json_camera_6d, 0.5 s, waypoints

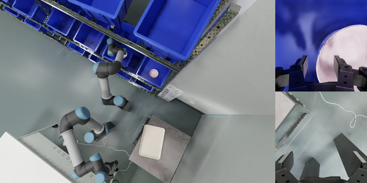R -252 675 1089, 3 21 98, -98 18 -1, 85. L -248 -552 1606, 26 13 96, 83 48 -29, 41. Camera 1509, 0 -19 -98
{"right": {"position": [-0.252, 0.675, 1.089], "rotation": [0.180, 0.961, -0.212, -0.983, 0.182, -0.008], "gripper": 0.085}, "left": {"position": [-0.248, -0.552, 1.606], "rotation": [0.495, -0.869, -0.013, 0.830, 0.478, -0.288], "gripper": 0.041}}

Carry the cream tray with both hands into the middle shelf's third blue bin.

{"right": {"position": [-0.252, 0.675, 1.089], "rotation": [0.180, 0.961, -0.212, -0.983, 0.182, -0.008], "gripper": 0.085}, "left": {"position": [-0.245, -0.542, 1.445], "rotation": [0.515, -0.857, -0.012, 0.818, 0.496, -0.293], "gripper": 0.041}}
